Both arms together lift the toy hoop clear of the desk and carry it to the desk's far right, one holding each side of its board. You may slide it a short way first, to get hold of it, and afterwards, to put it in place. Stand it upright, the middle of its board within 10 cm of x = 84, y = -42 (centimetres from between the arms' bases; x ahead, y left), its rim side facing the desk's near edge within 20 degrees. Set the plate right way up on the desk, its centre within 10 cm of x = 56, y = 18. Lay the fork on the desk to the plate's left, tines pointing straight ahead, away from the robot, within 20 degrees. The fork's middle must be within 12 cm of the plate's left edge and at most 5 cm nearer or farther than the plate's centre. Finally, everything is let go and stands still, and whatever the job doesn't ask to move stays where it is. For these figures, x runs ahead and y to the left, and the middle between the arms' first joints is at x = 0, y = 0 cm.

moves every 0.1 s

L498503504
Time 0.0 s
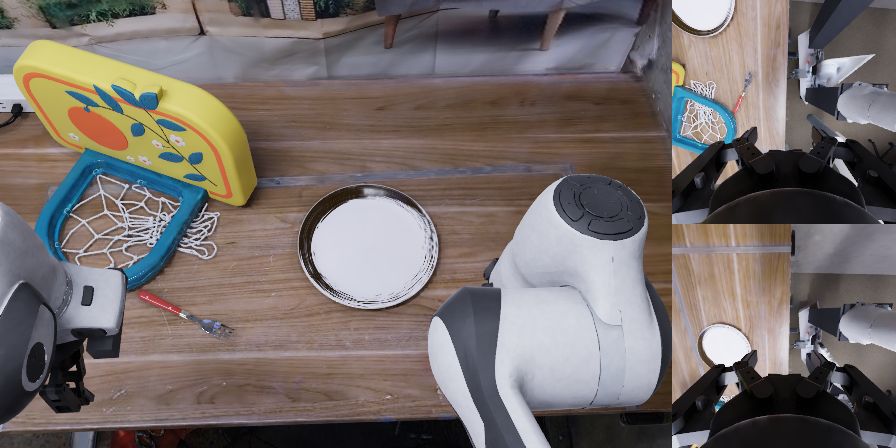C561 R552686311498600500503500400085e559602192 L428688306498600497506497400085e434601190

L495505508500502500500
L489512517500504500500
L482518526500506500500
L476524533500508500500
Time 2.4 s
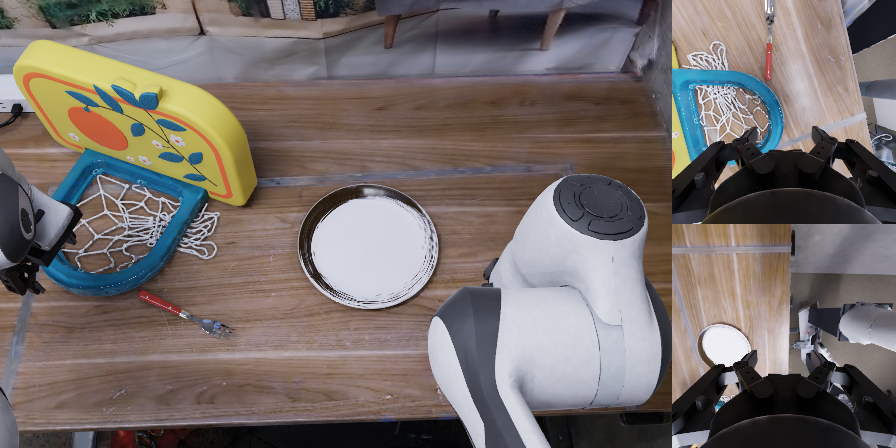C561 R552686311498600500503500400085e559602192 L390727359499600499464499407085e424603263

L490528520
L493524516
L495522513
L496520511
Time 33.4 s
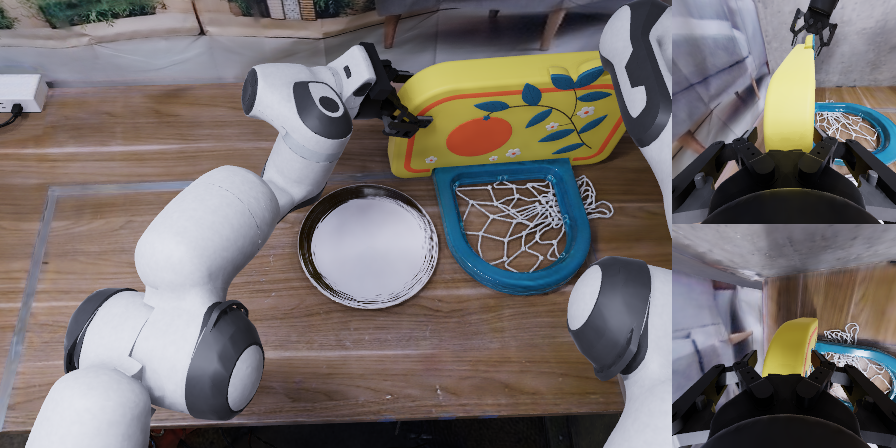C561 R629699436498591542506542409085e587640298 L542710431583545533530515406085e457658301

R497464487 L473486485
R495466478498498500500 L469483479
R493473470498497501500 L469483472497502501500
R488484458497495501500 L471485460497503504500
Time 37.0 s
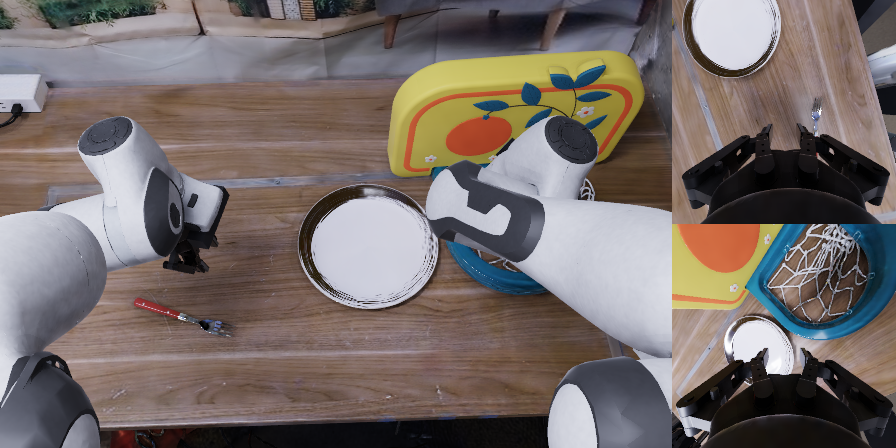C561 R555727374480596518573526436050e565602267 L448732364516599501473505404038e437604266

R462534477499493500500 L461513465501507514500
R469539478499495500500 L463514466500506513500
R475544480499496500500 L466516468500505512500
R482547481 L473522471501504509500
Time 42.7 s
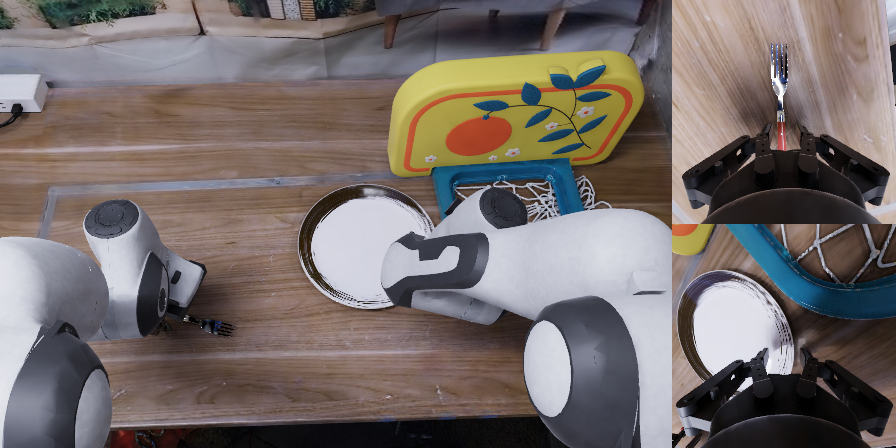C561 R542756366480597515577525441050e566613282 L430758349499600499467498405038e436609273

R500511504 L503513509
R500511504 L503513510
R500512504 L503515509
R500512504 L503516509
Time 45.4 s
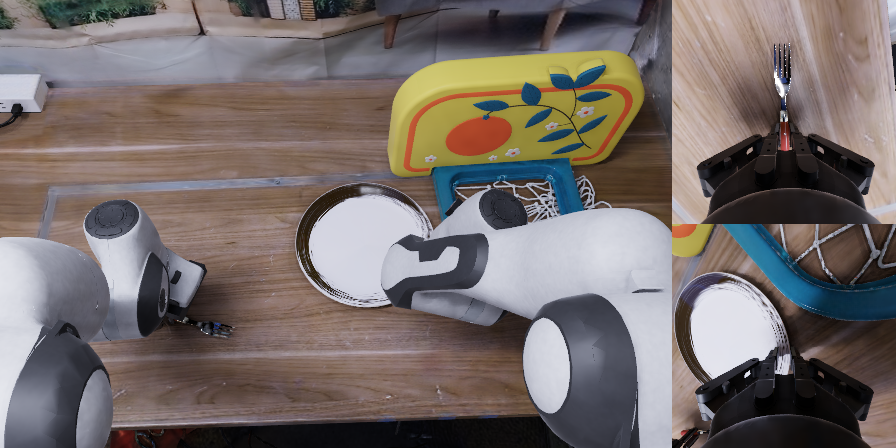C561 R542757366480597516576525441018e567613282 L430757349499600499467499405013e436609273

R499495499507496509490 L500495500
R500490499510494513490 L500490500
R504485501512494515490 L501484501
R505480502513494516484 L501478503
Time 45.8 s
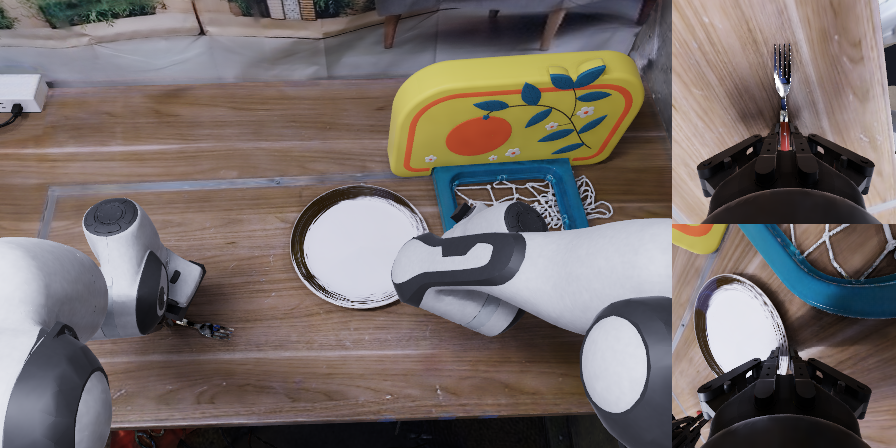C561 R540754365468592521575539446013e579614280 L430756348499600497468497405013e436608272

R504476503514494516486 L501473504
R503473503514494516488 L501470504
R501471503514494517489 L500469504
R500469503514494517490 L499470503
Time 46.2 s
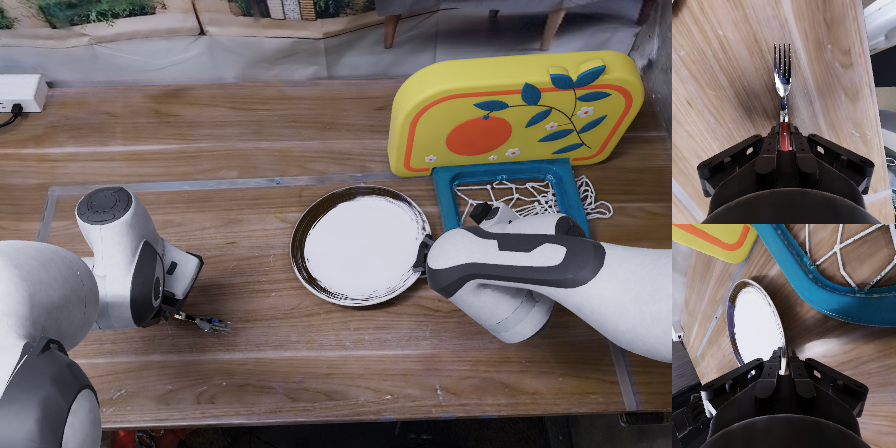C561 R541746366452583528570556455008e597618273 L431750349500600497468497405013e436606268

R500468503513494518492 L499471502
R500473502511495515493 L498477501
R499479501509495512494 L498482501
R499484500507495510495 L497486501502500502490
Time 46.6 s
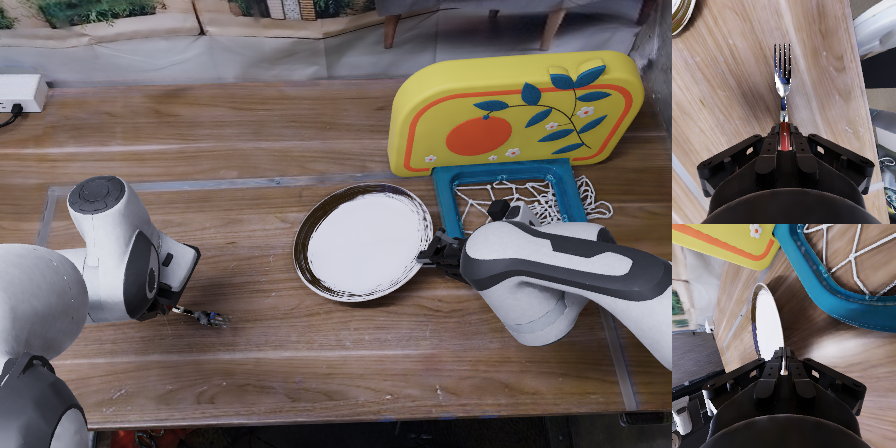C561 R541739367440573534562569463004e610624265 L431745349501600497468498405013e435604265

R498487499506495508500 L497489500502500502490
R498488498505495507496 L497489500502500502490
R499487498505496506496 L497489500502500502490
R500489499505497505496 L497490501502500502490
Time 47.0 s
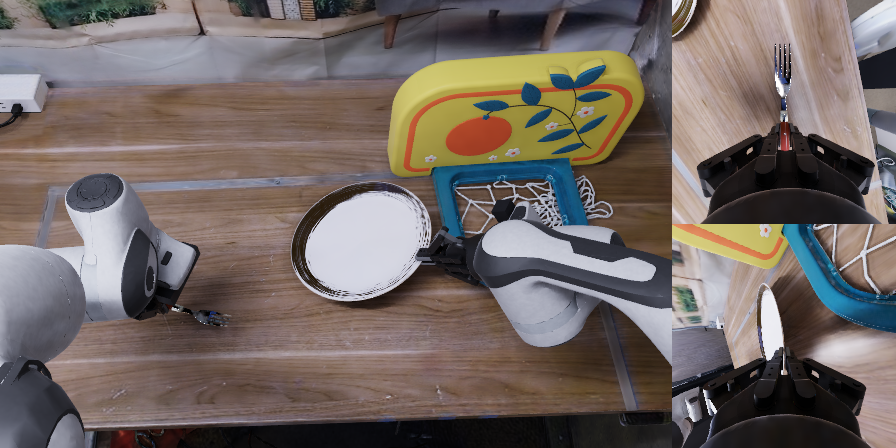C561 R540736367435568534559573466004e615627263 L431744349501600497468498405013e435603264

R501491499504497503496 L497491501502501502490
R501494499503497502496 L497492501502501502490
R501495498503497501496 L497493501502501503490
R501495498503497501496 L496494501502501503490
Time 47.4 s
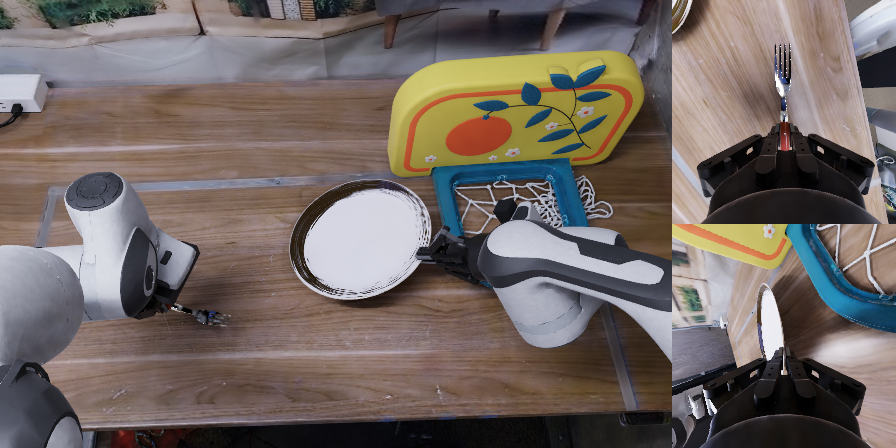C561 R540735367434566535558575467004e617629262 L431743349500600497467498406013e435603263

R501495499503497501496 L497494501502500502490
R502496499 L498496500
R502498499 L499498500
hold
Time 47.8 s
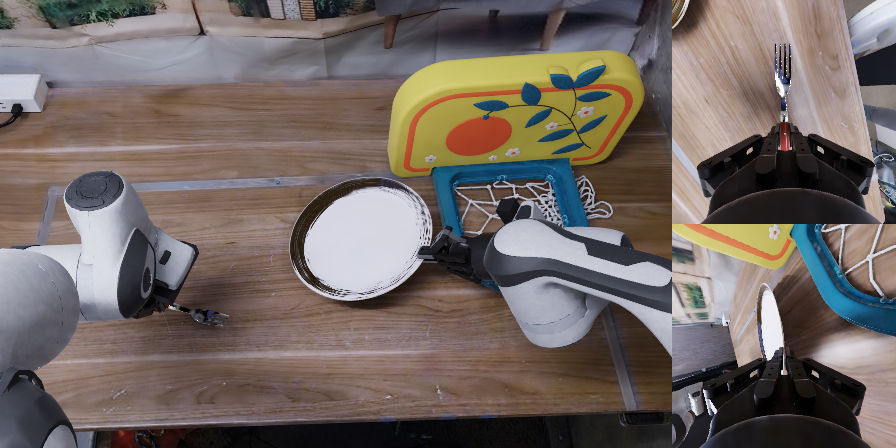C561 R541734366433565535558576470004e617629260 L431741349499600498467498406013e434602262

hold
L500502502
L500502502
L500501502
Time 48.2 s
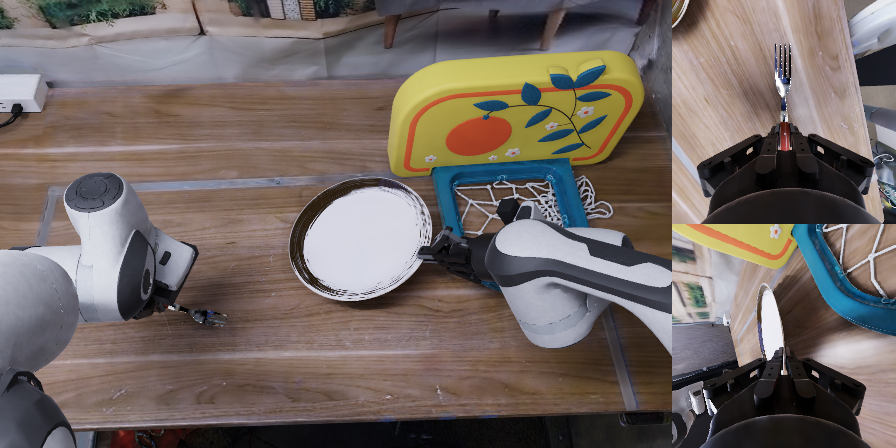C561 R541734366432565535558576471004e618630260 L430741349499600499467498406013e434602261

L500501502
L500501502
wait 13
R495501500 L500500501500477500490
R491501500499499499496 L500500501500454500490
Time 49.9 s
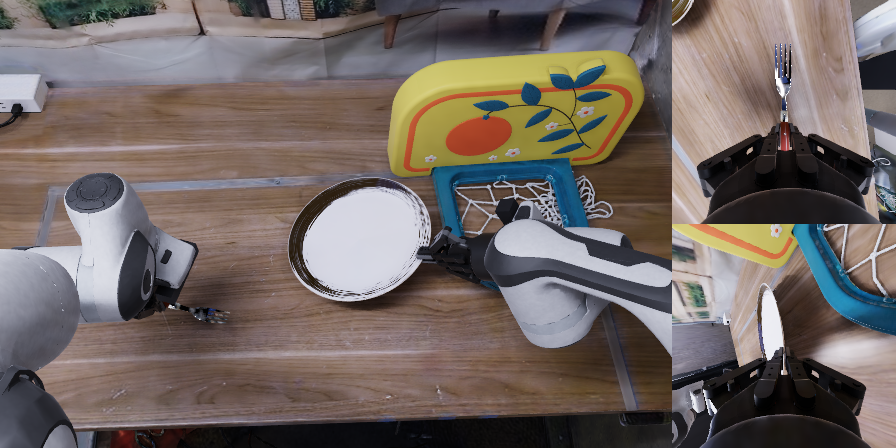C561 R540734366432565535558576471004e618630261 L430741349499600499478499403013e435602262

R478502500499497500496 L500500500500436500490
R468502500499495500496 L501500500500427500490
R460503500499494500496 L503500500500424499490
R457503501499494499496 L505500500500422499490
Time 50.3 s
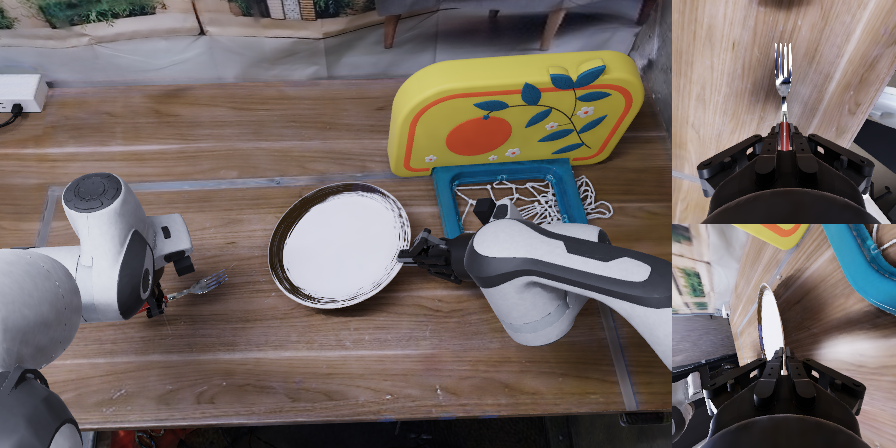C561 R530734365430565530559576474004e615630265 L429742349499600499547500411013e435602262

R456503503500494499496 L501501501500441498490
R457503505500494499496 L496501503500461499490
R458503506500494500496 L485502507500472499490
R459503507500494500496 L476504511500474499490
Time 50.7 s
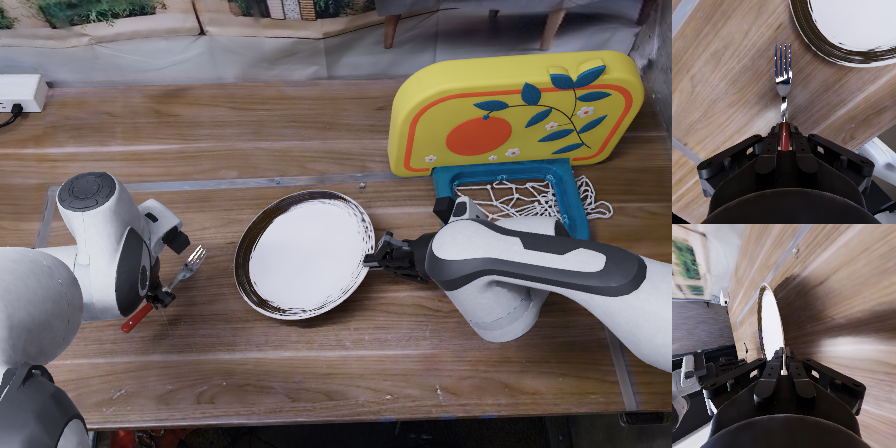C561 R516735363428565523562576479004e610630272 L426742350499600499579501439013e436603263

R459503507500494500496 L469505514500473499490
R458503507501494500496 L465506515500472499490
R456503507501494501496 L463507516500471498490
R456503508500494501496 L463507517500471498490
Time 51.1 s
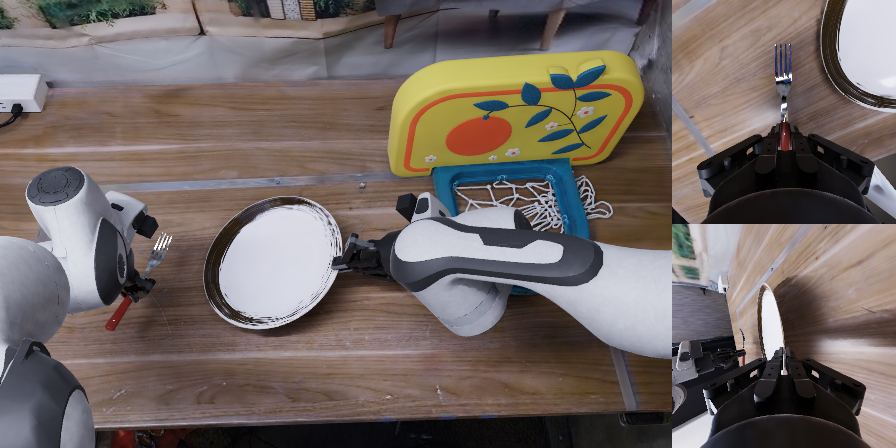C561 R503735362427566517564575485004e604630279 L415743354499600500593501463013e435605267

R455503508500494501496 L463507517500471498490
R455503509500494501496 L464507518499472499490
R457507508500495502496 L467509517499473499490
R459511508500495502496 L470511516499475498490
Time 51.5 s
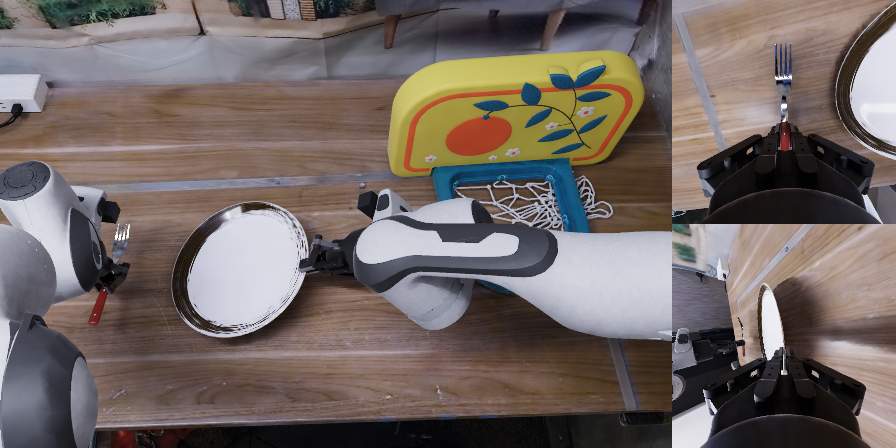C561 R489736361426566511565575490004e597632287 L403745358498600501599502489013e433608272

R465520508500497502496 L479519511499481498490
R469528509 L487526508498486498490
R475533509 L495529504498491498490
R479534509 L501529504499495498490
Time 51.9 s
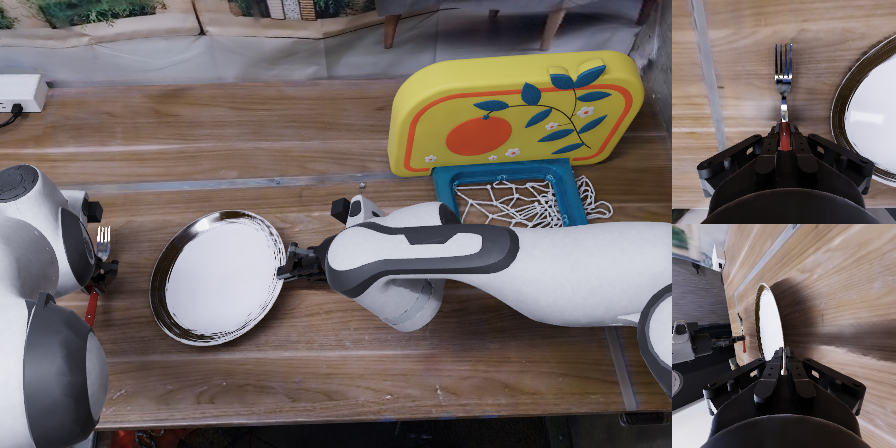C561 R480743361426566509566575492004e592637293 L397752359498600499600502502013e433613278

R487533509 L504523505500497498490
R493532508 L504517505501498498490
R498527508 L504509505
R500521508 L503503505501499498490
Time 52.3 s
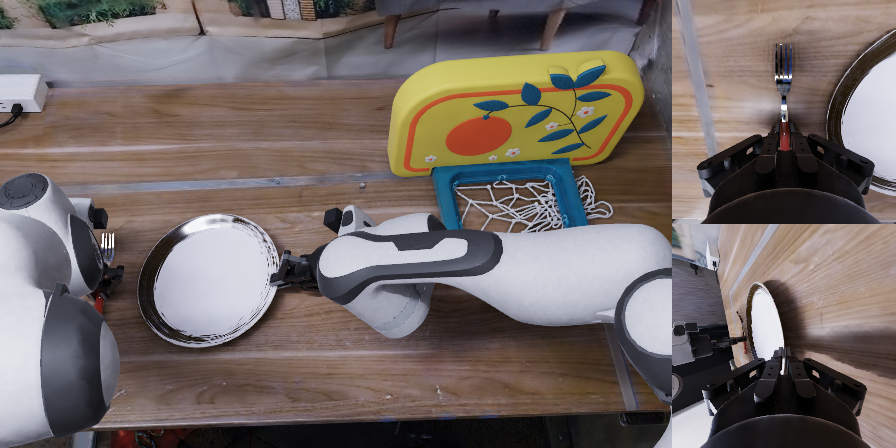C561 R477750361425566509565576490005e591643297 L398757359498600498600502503013e433616282

R500515508 L503500504501499498529
R500510508 L503500504501499498529
R501508507 L503500504501499498529
R501507507 L504500503501499497520
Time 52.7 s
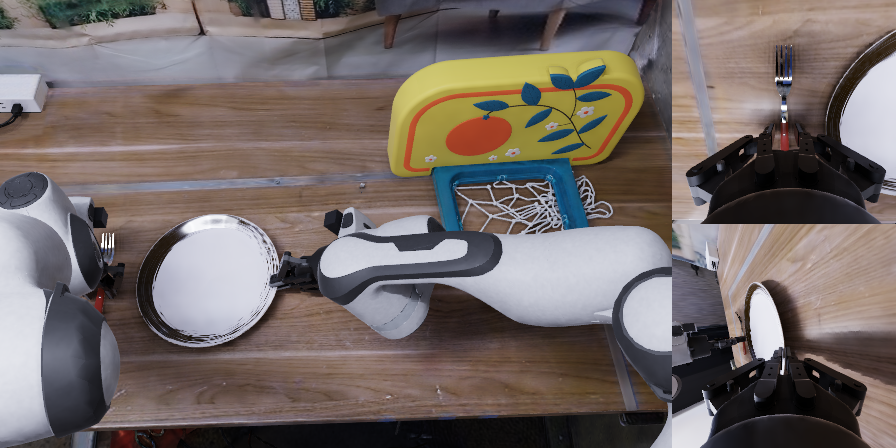C561 R477751361424565508564576489005e591646298 L398757360498600499600502504037e433616282

R501507507 L503501502501499498511
R501507507 L502501501
R501507506
R502505505
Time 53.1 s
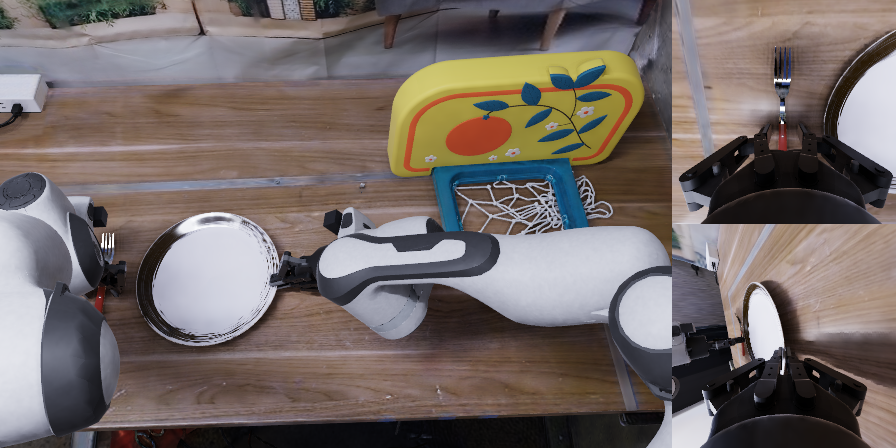C561 R477752362425565510564576491006e591647299 L398757360499600500600501505043e433616282

R501503503
R501501502
hold
hold
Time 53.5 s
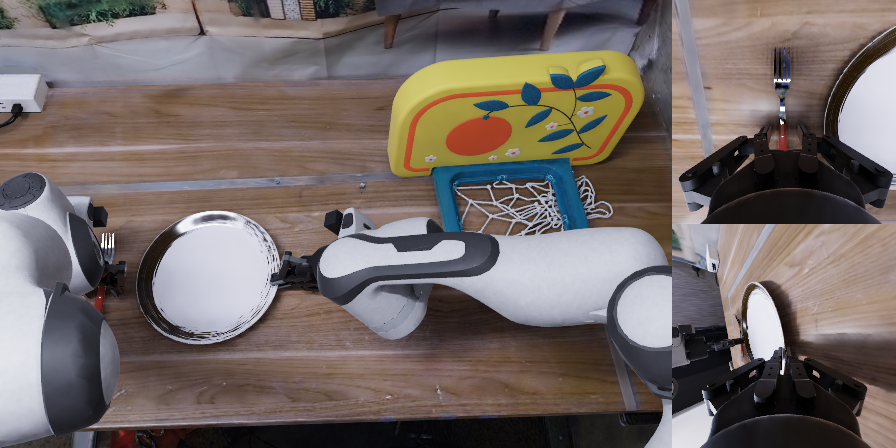C561 R477753363425565510564576491006e591648299 L398757360500600500600500504043e433616282

hold
R501499499500500500520
R501499499500500500520
R501499499500500500519
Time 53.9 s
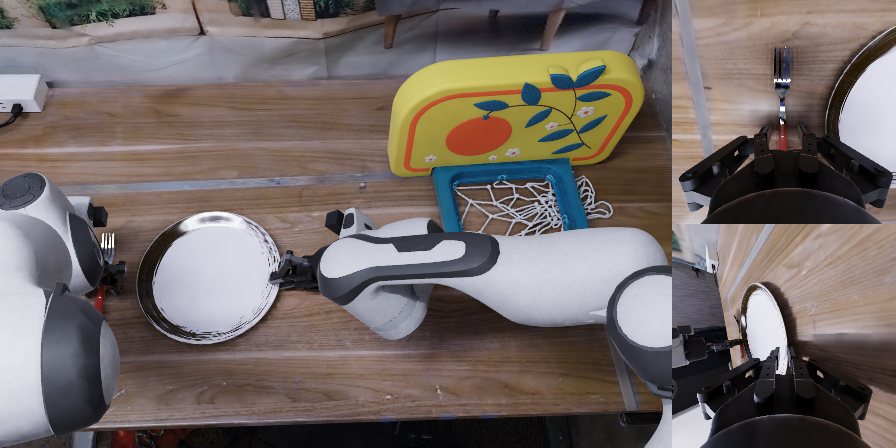C561 R478754363425565511564576491020e591648299 L398757360500600500600500504043e433616282

R499497499500500500510
R498496499
R498496498
R498496498
R498496499
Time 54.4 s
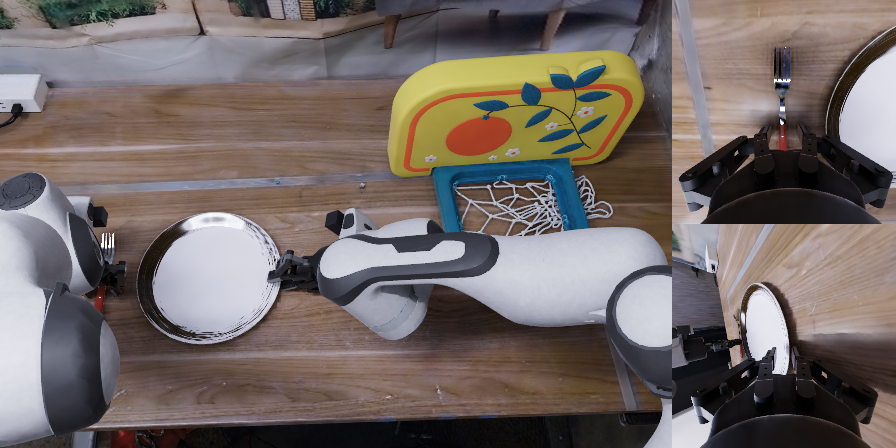C561 R477754363425565511564576491026e591648299 L398757360500600500600500504043e433616282

R499496499
R500497499
R501499499
R501499498
R501499498 L500493500
R501499498 L500486499
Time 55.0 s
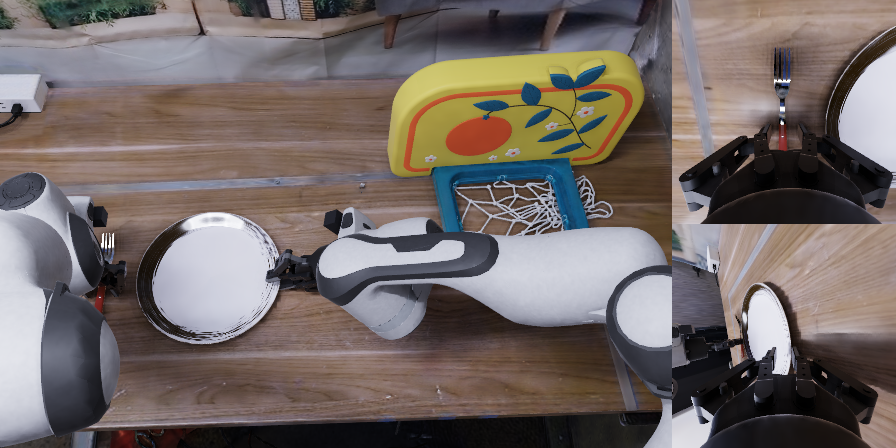C561 R477753363425565511564576491026e591648299 L398757360500600500600500504043e433616282

R506498498 L500471498
R510497497 L499457496
R510497497 L499458494
R520492495499500499500 L496454486
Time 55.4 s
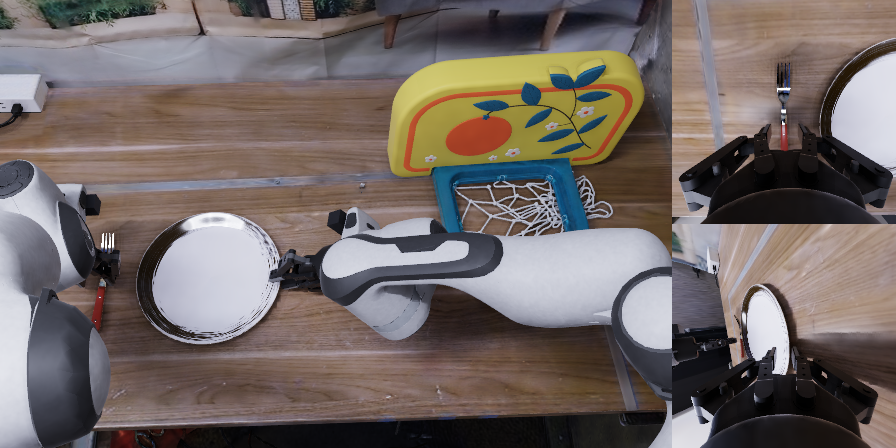C561 R479753363425565511564576491026e592647298 L397749363500600503600500504043e432613278

R528487493499499498500 L494453478
R524488493 L495465477497499501500
R530475491497498493534 L494464472497499500500
R534463489496498489534 L493462468496499500500
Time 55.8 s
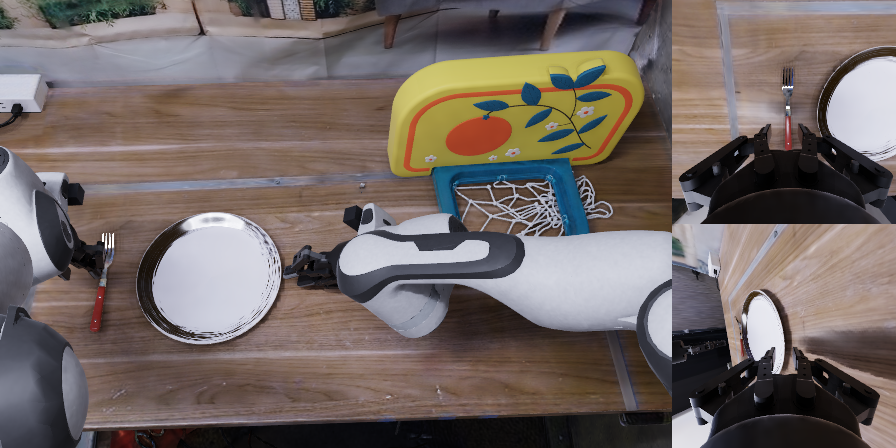C561 R486748363426567512566574491033e595640293 L395739361500600503600500504043e431607271

R538449488495499483531 L491459465496499501500
R542439486495499479522 L490456464497499501500
R537448485495499479513 L493462468
R532460485495500481500 L496469470
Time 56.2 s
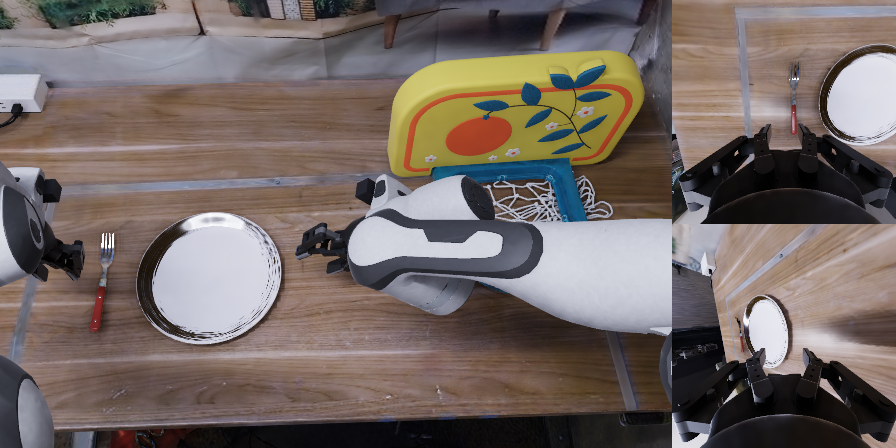C561 R495732363437577510576564491059e590621282 L391728356499600503600500503043e429602263

R522479486495501487500 L500481476497499500500
R514491489496501493500 L503490480497499500500
R508499491496501497500 L504496483496499500500
R504501493496501500500 L504498485496499501500
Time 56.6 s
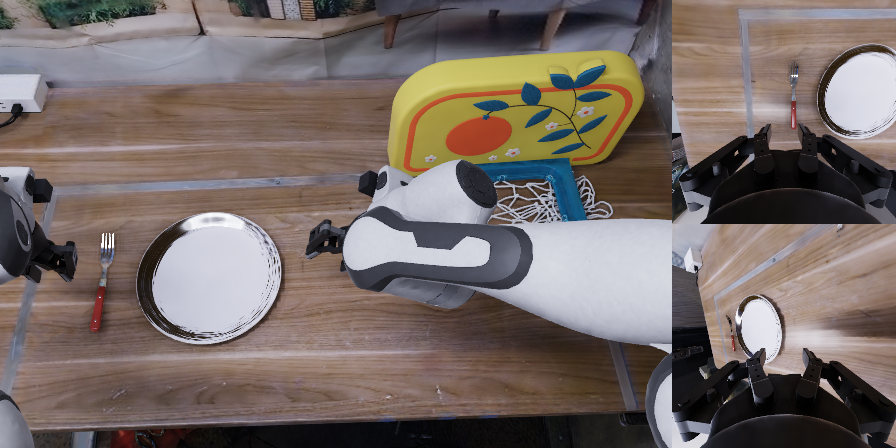C561 R500728361445583510582556491059e583612275 L390725353500600503600499503043e428600258

R502501495497501501500 L503498486496499501500
R501500497497501501500 L502498487497499501500
R500499498 L502497489
R499498499 L501497492
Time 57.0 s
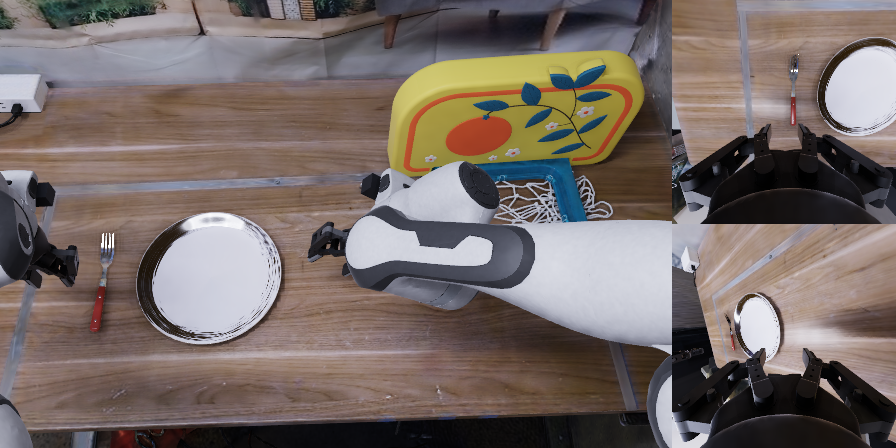C561 R500729360444583508582556488059e583612275 L391725351500600500600500504043e428600258

R499498500 L501497495
R499498501 L500498498
R499498502
R500498502
